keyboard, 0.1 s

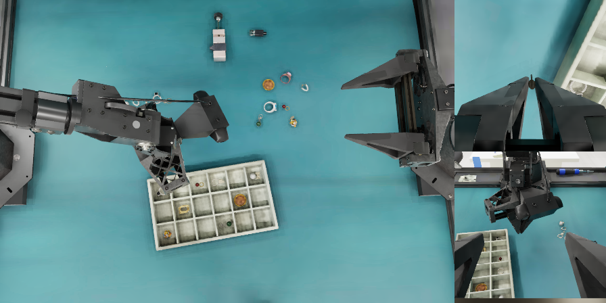R 169 520 161, -100 9 -1, -1 0 100, 64. L -120 738 136, -4 100 0, 45 2 -89, 4. Camera 794, 0 98 20, 100 0 0

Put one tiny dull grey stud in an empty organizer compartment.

L> d9 s13 e2 x4
